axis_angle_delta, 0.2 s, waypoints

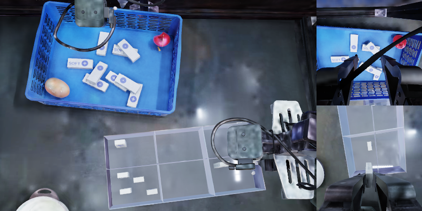R 45 -214 168, -6 15 -99, 100 -2 -6, 8. L 361 69 160, -1 -10 -99, -2 -99 10, 35. Camera 1 0 729, 24 -4 -97, -1 -100 4

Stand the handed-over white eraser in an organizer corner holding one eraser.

right position: -0.8 -0.4 -3.0; rotation: -0.06 -0.49 0.87 8.1; gripper: 0.0
left position: 1.2 0.2 -2.9; rotation: 0.56 -0.28 -0.78 8.3; gripper: 3.5
